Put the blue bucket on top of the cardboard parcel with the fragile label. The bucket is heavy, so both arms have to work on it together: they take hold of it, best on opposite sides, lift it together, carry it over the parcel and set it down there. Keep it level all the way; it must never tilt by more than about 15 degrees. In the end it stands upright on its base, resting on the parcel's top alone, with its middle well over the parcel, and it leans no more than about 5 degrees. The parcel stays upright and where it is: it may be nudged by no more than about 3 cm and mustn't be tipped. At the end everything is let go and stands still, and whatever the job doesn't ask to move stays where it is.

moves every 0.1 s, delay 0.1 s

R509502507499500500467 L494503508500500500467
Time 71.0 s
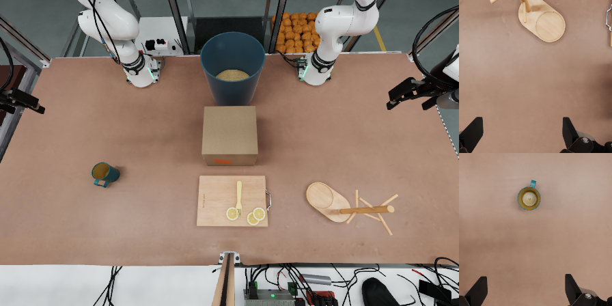C571 R346623325499600508400499502089e362569435 L621617320504600501400504506089e626568436

R519505515499500500467 L488506516499500501467
R530507524498500499468 L480509525499499501469
R538507532497501499483 L474509533497499502486
R542507537496501499500 L470509538496498502500
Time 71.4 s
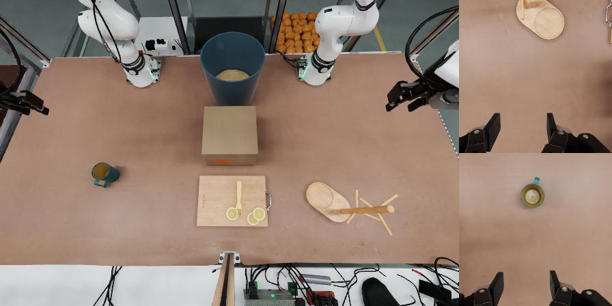C571 R350626327499600509400499501056e362568437 L619620322505600502400505507056e626568438

R534504533496501498500 L475506534496498502500
R534505534495502498500 L475507535497498503500
R534507534495502497500 L474509535497498503500
R538509535495502497500 L472511536497498503500
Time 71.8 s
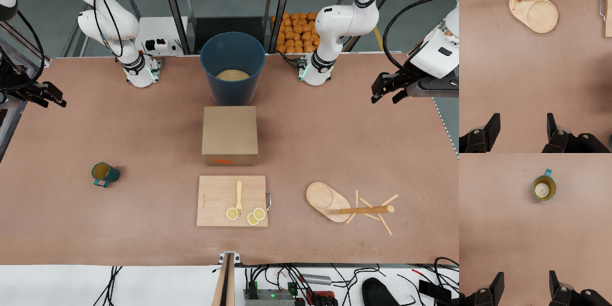C571 R360627335499600507400499500056e364567448 L613622331504600500400504506057e625567448

R532507530496502498500 L476509530497498503500
R534507531496502498500 L475509531497498503500
R535507531496502497500 L475509532496498503500
R539508534496502497500 L472510535496498503500
